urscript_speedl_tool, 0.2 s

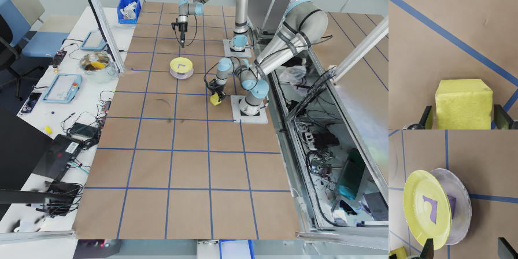R -55 882 1304, 0 73 -68, 1 68 73, 77. L 211 963 830, 0 100 0, -57 0 82, 73. Camera 1013, 4 87 50, 100 -5 0

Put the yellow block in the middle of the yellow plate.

speedl(in_tool([-0.015, 0.058, -0.139, 0.00, 0.00, 0.00]), a=5) # right
rq_move(0) # right
speedl(in_tool([0.000, 0.000, -0.007, 0.00, 0.00, 0.00]), a=5) # left
rq_move(161) # left
